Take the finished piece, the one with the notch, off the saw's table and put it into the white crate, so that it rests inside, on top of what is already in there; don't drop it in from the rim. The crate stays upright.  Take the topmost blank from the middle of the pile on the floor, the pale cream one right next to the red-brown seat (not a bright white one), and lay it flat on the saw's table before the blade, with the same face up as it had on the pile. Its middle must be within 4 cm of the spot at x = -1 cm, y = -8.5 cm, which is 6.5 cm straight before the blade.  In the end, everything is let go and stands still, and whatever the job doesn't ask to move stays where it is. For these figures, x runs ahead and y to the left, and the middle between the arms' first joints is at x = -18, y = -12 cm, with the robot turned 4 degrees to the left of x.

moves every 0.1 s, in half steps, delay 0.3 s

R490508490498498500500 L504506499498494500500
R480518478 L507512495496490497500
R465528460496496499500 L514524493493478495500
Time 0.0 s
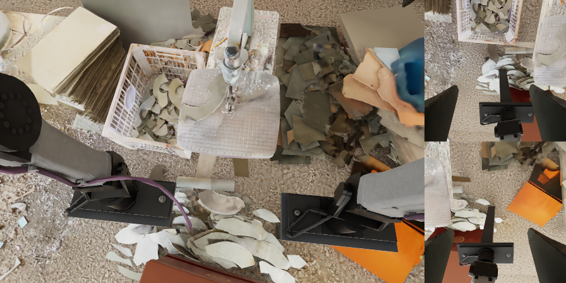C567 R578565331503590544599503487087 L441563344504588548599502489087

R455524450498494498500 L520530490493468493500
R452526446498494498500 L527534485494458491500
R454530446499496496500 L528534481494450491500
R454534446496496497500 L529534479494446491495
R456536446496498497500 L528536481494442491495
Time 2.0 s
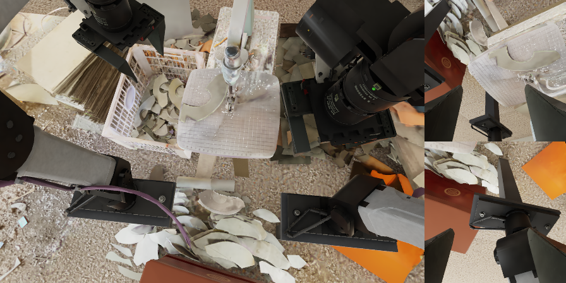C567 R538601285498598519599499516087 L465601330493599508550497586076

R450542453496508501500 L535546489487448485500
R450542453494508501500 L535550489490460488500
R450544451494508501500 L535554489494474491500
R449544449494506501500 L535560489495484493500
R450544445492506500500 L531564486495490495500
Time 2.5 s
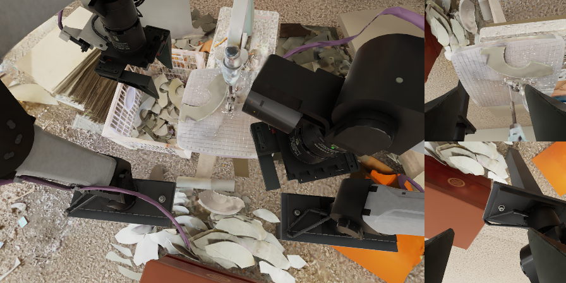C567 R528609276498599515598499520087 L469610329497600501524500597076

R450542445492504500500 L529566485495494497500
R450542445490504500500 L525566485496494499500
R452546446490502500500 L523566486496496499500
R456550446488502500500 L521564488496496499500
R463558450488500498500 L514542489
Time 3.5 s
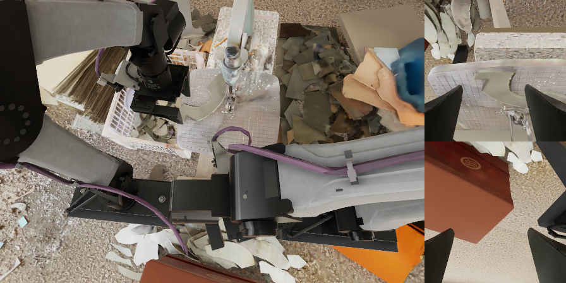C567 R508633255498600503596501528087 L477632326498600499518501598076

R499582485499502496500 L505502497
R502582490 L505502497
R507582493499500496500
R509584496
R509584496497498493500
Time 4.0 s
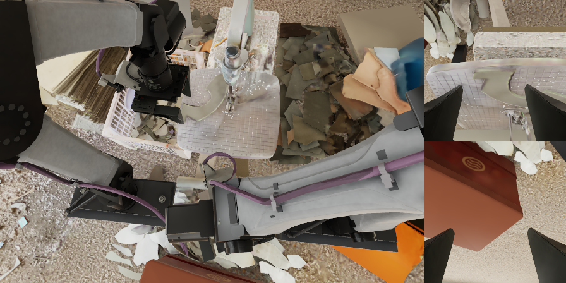C567 R505649251499600501596501528087 L477632326499600499517501598076

R511584496497498493500
R513582496499498496500
R515582497499496496500
R517582497499484496500
R519580498499472496500
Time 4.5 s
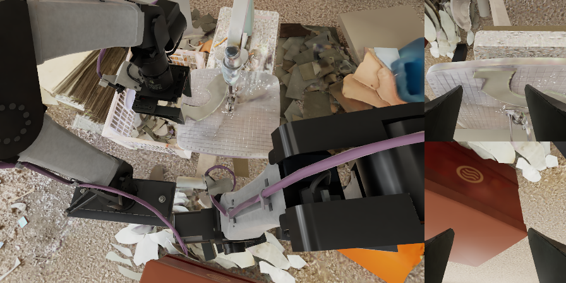C567 R505668251500600500596500528087 L477632326499600499517501598076

R521580498499460496500
R517580497500454498500
R511582496500450500500
R503582496499450504500
R505582497499448504500
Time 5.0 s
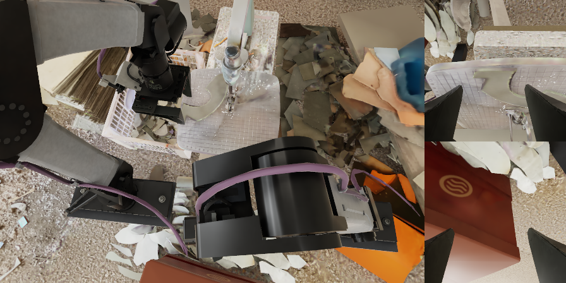C567 R510686251503600500591498541087 L477632326499600499517501598076

R509582498498448502500
R509582494498448502500
R505582493497450504500
R504582489500458502500
R507582485500466502500
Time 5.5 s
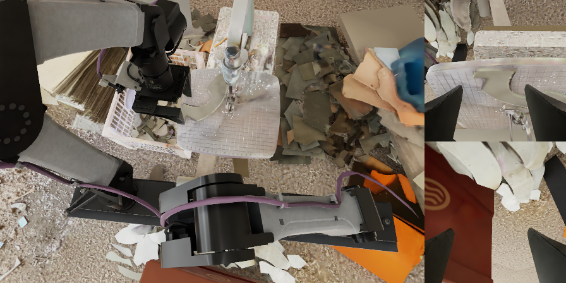C567 R513703250502600499576499565087 L477632326499600499517501598076

R506582481500474502500
R506582481500478502500
R501556486500486502500
R498548487499488504500
R493546486499490504500
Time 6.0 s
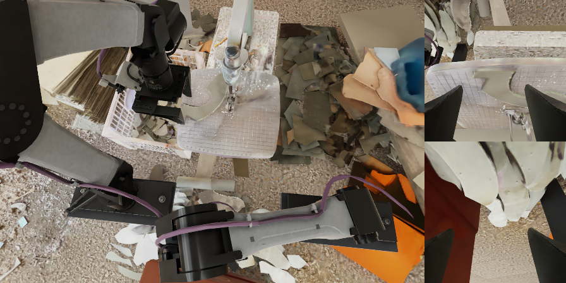C567 R516721247503600499561499580087 L477632326499600499517501598076

R495550485499488504500
R500538488500490502500
R500532490500492502500
R496528491500492502500
R494526491499494504500
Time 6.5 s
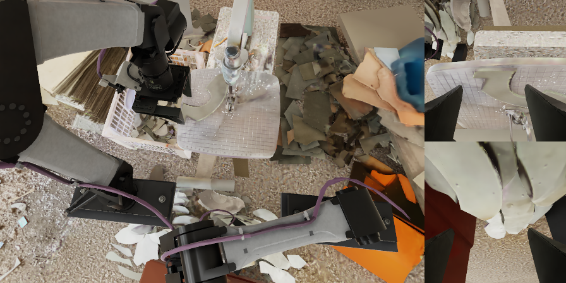C567 R517730245502600499556499583087 L477632326499600499517501598076

R496524491499494504500
R497522493500494502500
R497522493
R495522493500494502500
R497520493
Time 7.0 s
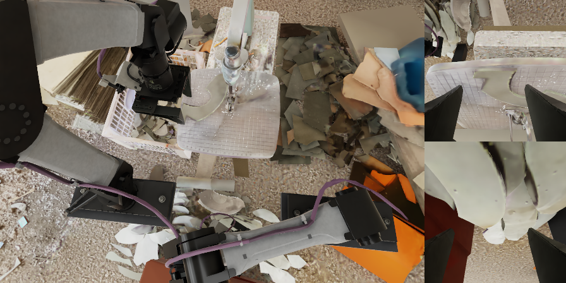C567 R518734244502600499553499585087 L477632326499600499517501598076

R499514496
R498508498
R496506497
R496506497
R496506497
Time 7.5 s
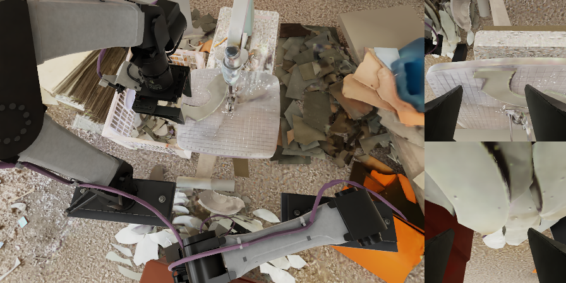C567 R517737243502600499552500585087 L477632326499600499517501598076

R498504500
hold
hold
hold
hold
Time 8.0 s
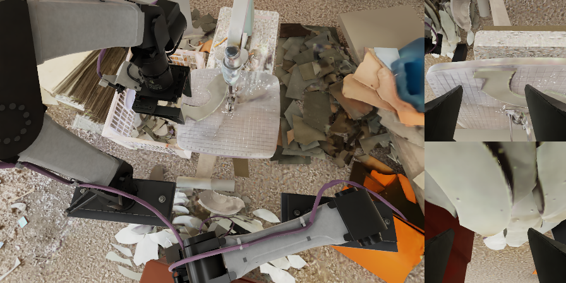C567 R517737243501600499551500586087 L477632326499600499517501598076

R497508495 L508504500
R494516489 L518508502500498500500
R498518491 L516514501
R503516496 L508514502
R506514501 L500514500
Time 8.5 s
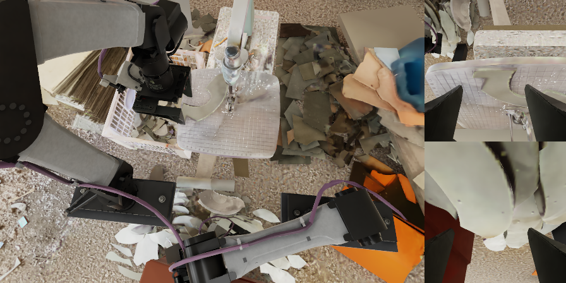C567 R516739242500600499550501586087 L479633325499600499519501598076

R504514501 L498516498
R498512500 L498514498
R496510499 L498512500
R494508499 L498510500
R496506499 L500508500
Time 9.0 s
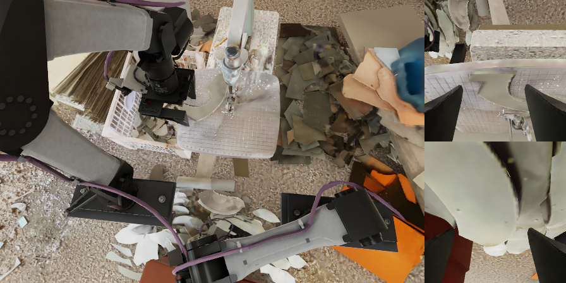C567 R517742242501600499549501587087 L480636326499600499518501598076

R498504500 L498508498
R498504500 L497508495
L497508495
L497508495
R498502500500504500494 L497508495498498502494
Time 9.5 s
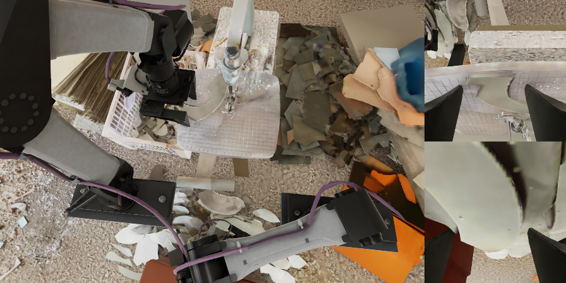C567 R516743241501600498549501587087 L480636326500600500518500598076

R498502500500504500494 L497508495498498502494
R500500502500504500488 L497508493496498501488
R502500502502504500488 L495508495498498502488
R502500502502504500488 L495508495497498504488
R501500504502502500488 L493508495497500504488
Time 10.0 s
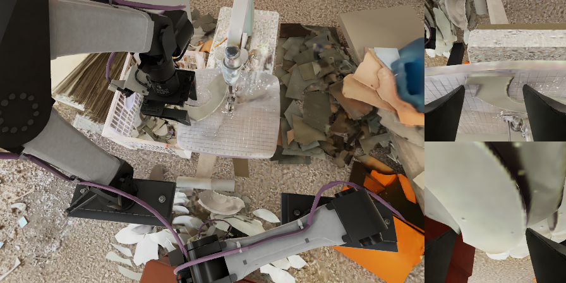C567 R516744241500600498550502587076 L481636326501600500517500599065

R501500504502500500488 L493508495497500504488
R501500504502500500488 L491506494497500505488
R499500504502500500494 L491508494497500505494
R499500504502500500494 L491506496497500504494
R499494504502500500494 L491502496497500504494
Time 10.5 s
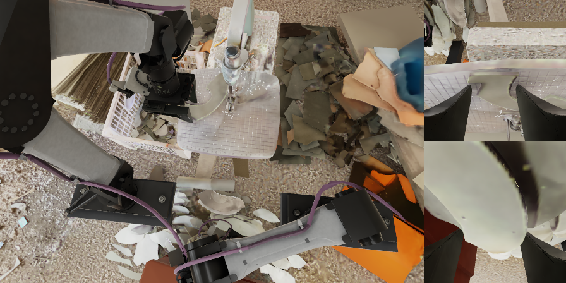C567 R516744240500600498551502586065 L481636326502600500516500599054

R500486502502500500504 L491496494497500505504
R500480502 L486494499
R498474502 L482490500
R488458500 L475484503
R476444495 L470476506
R467432491495498507500 L460458517
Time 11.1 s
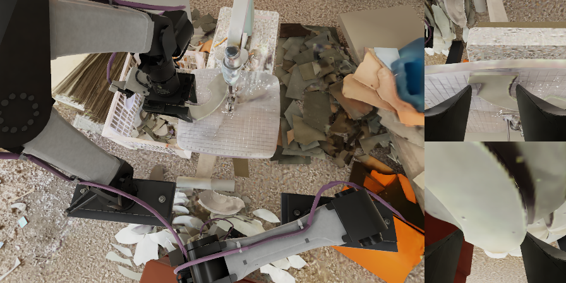C567 R518743242502600500551499586066 L481636326502600500516500599054

R459428492495498507500 L454440528505504503500
R463446491493500507500 L464438538512504500500
R467466491493498507500 L479440545519506498500
R477480491495498505500 L488444542519508498500
R484484491495498503500 L488448538517506497500
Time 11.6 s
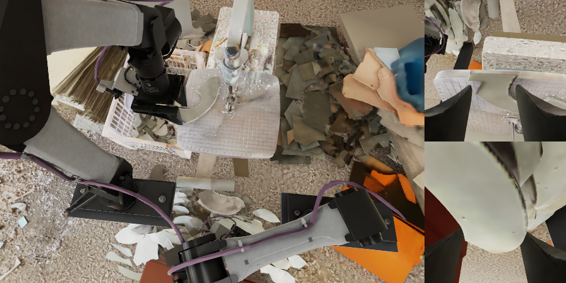C567 R518733243503600501552498586066 L473634324499600491514509599054

R480484490495498505500 L488450538517504497500
R478484489493498505500 L488450538517504497500
R478486489493498505500 L491452535517504497500
R482492490495498503500 L495456534517504497500
R491496492 L498458532517504497500
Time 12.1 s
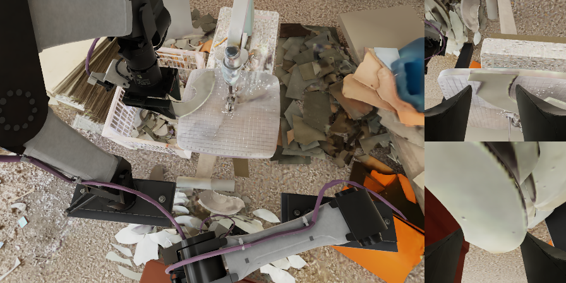C567 R517732243502600501552498586066 L471630326499600491515509598054

R499498496 L498460532517504497500
L498460530517502497500
L498460530517502497500
L499468526515502499500
L499484514508502502500
